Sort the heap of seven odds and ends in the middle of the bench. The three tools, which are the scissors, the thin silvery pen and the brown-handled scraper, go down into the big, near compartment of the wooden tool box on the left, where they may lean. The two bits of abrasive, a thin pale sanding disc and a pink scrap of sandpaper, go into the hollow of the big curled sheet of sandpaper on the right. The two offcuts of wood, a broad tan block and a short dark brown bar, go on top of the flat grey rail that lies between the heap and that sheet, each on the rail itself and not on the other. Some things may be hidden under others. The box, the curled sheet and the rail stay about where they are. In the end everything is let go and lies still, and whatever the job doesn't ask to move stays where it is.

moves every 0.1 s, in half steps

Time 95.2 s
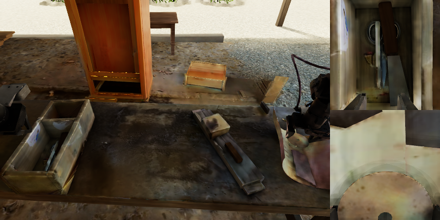C538 R622635372506599515595499469069 L410591341500587548600499500022

R497504493
R498502496
R498502496
R499502497
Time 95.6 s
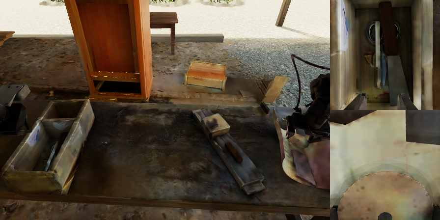C538 R622635372506599515595499469069 L410591341500587548600499500022

hold
R498502499500500500514
R500502500500500500510
R500452500507500497508
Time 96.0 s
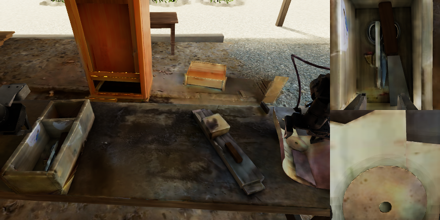C538 R622635372506599515595499469079 L410591341500587548600499500022

R500404500513500494500
R501350503525500490500
R504306509540500485500
R502292501547500482500
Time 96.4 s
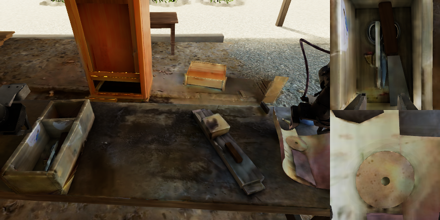C538 R622618371509597524595499469079 L410591341500587548600499500022

R494304487546500484500
R486354465536500488500
R479402447526500493500
R482448450517500496500
